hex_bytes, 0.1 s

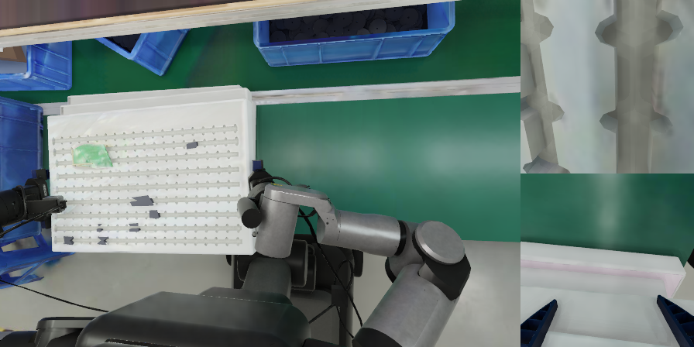R -199 839 -48, -33 93 13, 4 15 -99, 102. L -775 834 -66, 14 98 16, 4 15 -99, 102. Camera 995, -22 98 -1, 98 22 0

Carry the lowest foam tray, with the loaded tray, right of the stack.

8498067E58058068010008517F48087FB809802000
